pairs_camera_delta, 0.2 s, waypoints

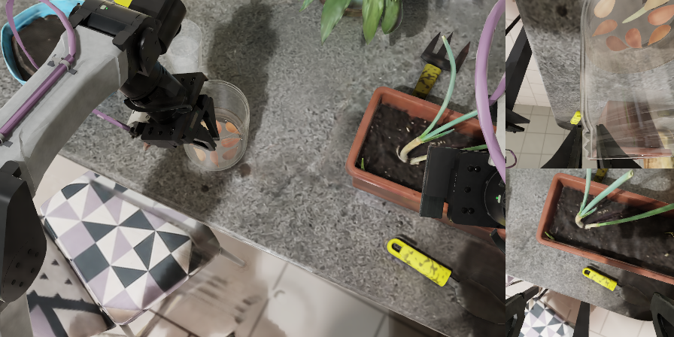R 235 12 580, 3 -12 99, 99 10 -2, 90. L -60 -40 774, 50 46 73, 30 -89 35, 9. Camera 854, 0 -32 -95

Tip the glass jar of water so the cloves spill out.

L: position x=+3 y=-6 z=-9 rotation rx=+1.8 ry=+2.0 rz=-0.2 grip=-9
